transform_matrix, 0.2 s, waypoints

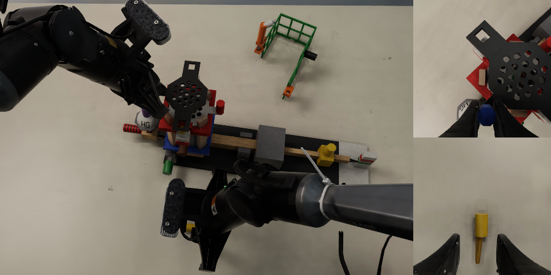R 150 28 48, 4 33 -94, 99 -14 -1, 34. L 338 96 206, 30 -40 -87, -80 -60 0, 13. Camera -4 23 705, 44 -2 -90, -1 -100 1
right matrix: 0.136 0.990 0.042 0.150 0.932 -0.143 0.333 0.028 0.336 -0.006 -0.942 0.048; gripper: 0.034
left matrix: 0.524 -0.796 0.301 0.338 -0.690 -0.605 -0.397 0.096 0.499 0.000 -0.867 0.206; gripper: 0.013

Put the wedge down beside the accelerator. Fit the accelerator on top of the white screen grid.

right matrix: 0.325 0.946 -0.009 0.143 0.901 -0.306 0.306 0.000 0.287 -0.108 -0.952 0.084; gripper: 0.076
left matrix: 0.524 -0.796 0.303 0.337 -0.690 -0.605 -0.397 0.096 0.500 -0.001 -0.866 0.206; gripper: 0.000
